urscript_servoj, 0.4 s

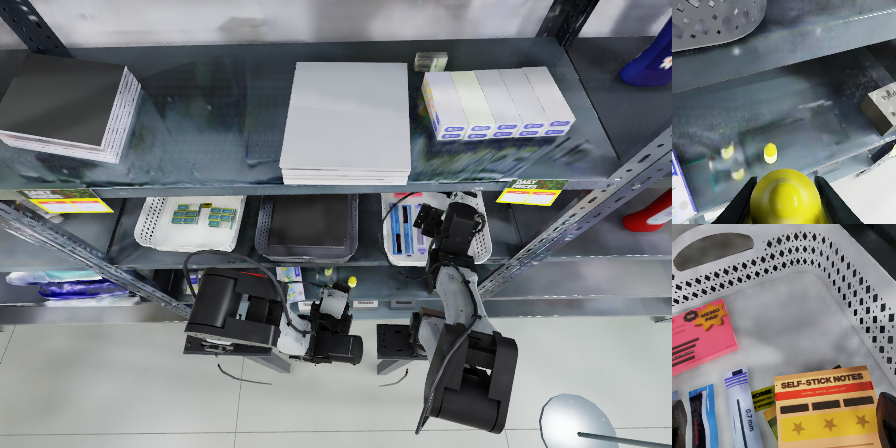R joints -12 57 17 8 1 8, 301 -296 484, 82 -19 -54, -29 -95 -11, 94. L joints -96 106 25 13 -55 -68, 110 -37 367, 79 -30 -53, -32 -95 6, 26. Camera -125 -44 1241, 46 3 -89, 3 -100 -2
servoj([-0.2064, 1.0018, 0.3002, 0.1335, 0.0131, 0.1391]) # right
rq_move(10) # right
servoj([-1.6775, 1.8551, 0.4360, 0.2322, -0.9645, -1.1799]) # left
rq_move(187) # left

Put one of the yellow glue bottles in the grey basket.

servoj([-0.3572, 1.0875, 0.2888, 0.2047, -0.0990, -0.0716]) # right
rq_move(8) # right
servoj([-1.6932, 1.5524, 0.5594, -0.1873, -1.0046, -1.2805]) # left
rq_move(255) # left
